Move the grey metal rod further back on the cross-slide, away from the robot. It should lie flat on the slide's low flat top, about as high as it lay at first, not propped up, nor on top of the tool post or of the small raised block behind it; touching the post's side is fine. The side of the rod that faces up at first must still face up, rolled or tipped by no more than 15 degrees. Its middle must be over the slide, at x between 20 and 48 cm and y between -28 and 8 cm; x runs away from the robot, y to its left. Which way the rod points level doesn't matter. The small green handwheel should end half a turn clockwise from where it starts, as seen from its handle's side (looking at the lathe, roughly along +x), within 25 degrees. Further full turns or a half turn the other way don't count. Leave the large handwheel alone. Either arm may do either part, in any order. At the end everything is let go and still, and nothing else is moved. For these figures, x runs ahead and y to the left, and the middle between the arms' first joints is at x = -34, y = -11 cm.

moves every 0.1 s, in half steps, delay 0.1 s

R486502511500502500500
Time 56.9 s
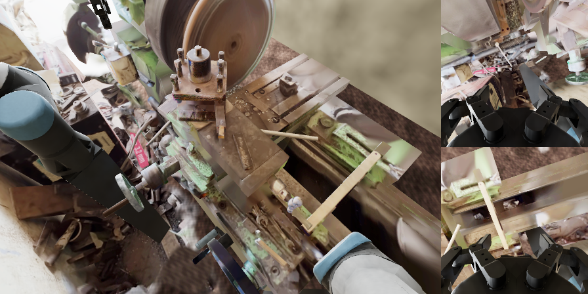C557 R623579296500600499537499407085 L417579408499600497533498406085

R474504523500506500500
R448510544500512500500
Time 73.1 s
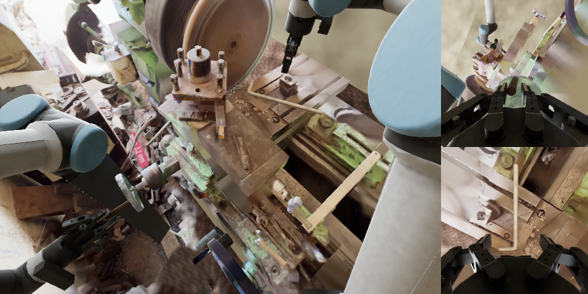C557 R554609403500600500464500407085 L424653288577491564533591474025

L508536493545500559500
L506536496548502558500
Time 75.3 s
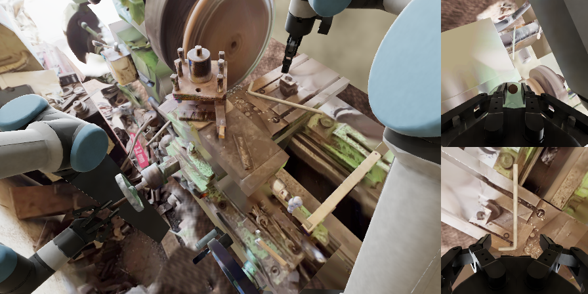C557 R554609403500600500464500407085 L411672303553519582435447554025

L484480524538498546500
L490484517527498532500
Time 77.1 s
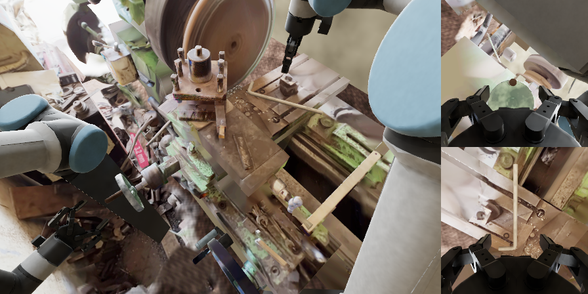C557 R554609403500600500464500407085 L403667297548514586450423540084

L494502490
L497502496
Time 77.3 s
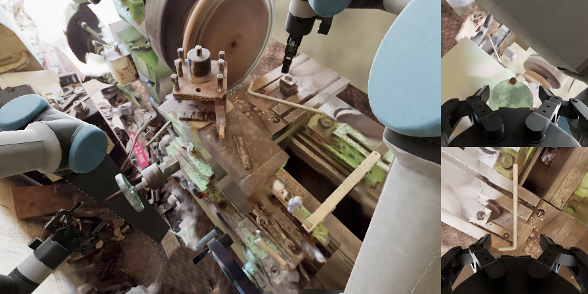C557 R554609403500600500464500407085 L402667297548514586450423540084

L497502496
L499502497
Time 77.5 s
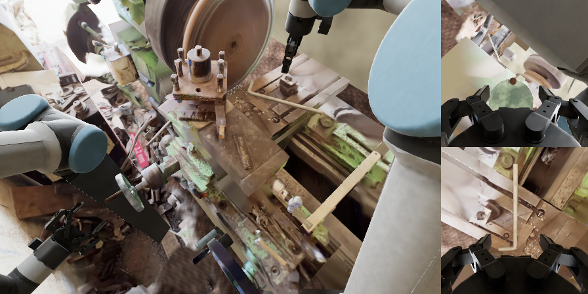C557 R554609403500600500464500407085 L402667296548514586450423540084

L499502497
hold
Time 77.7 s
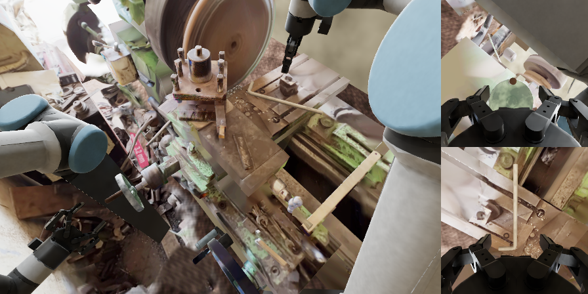C557 R554609403500600500464500407085 L402667296549514586450423540084

hold
hold
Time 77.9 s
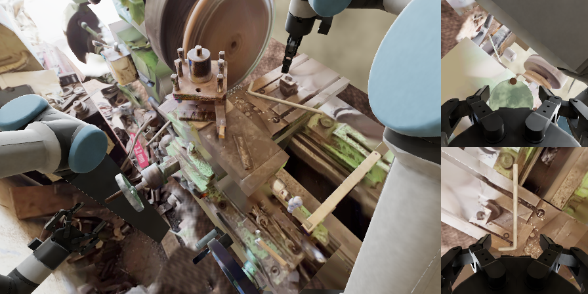C557 R554609403500600500464500407085 L402667296549514586450423540084

hold
hold
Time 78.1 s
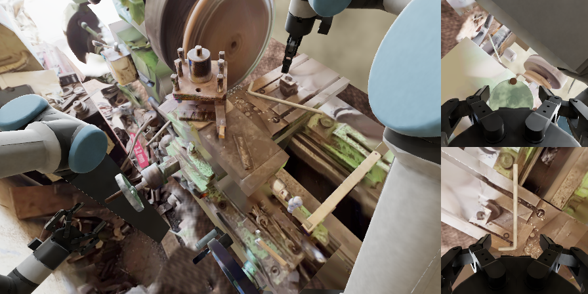C557 R554609403500600500464500407085 L402667296549514586451423541084

hold
hold
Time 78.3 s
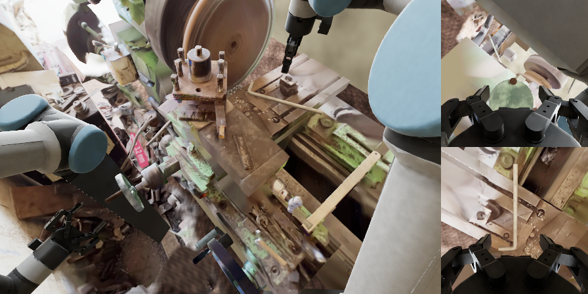C557 R554609403500600500464500407085 L402667296549514586451423541084

hold
hold
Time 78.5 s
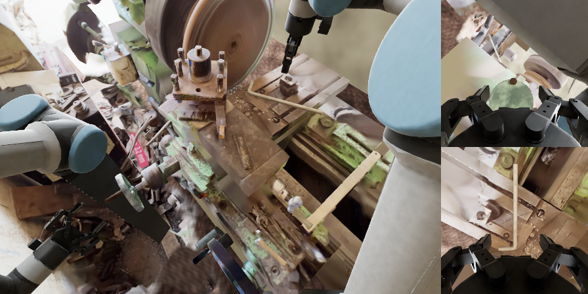C557 R554609403500600500464500407085 L402667296549514586451423541084

done
